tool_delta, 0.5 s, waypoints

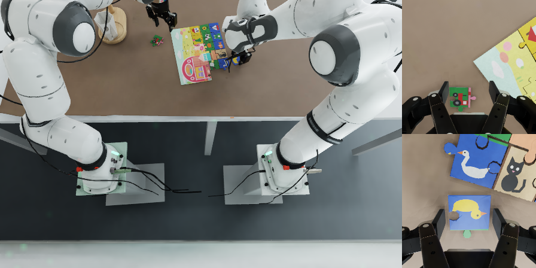R 181 904 697, 0 100 1, -47 -1 88, 63. L -163 869 840, 0 100 0, 90 0 -43, 70. Camera 913, 1 94 33, 100 -1 0

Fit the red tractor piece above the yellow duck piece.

R499500499501501501480 L449486519500500502500
